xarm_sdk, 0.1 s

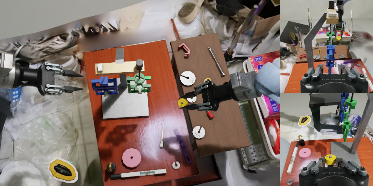R 408 -166 218, 6 77 -63, 100 -5 2, 27. L 486 134 308, -5 -87 -50, -100 6 0, 38. Camera 108 6 1352, 30 -4 -95, -13 -99 0
right.set_servo_cartesian([407.6, -166.4, 218.1, 177.8, -50.7, 88.7])
right.set_gripper_position(226)
left.set_servo_cartesian([485.5, 133.7, 307.9, 179.6, -60.3, -92.9])
left.set_gripper_position(311)

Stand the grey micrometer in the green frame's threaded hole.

right.set_servo_cartesian([424.7, -130.8, 245.8, 178.4, -60.0, 88.1])
right.set_gripper_position(0)
left.set_servo_cartesian([485.4, 133.7, 307.8, 179.7, -60.2, -92.9])
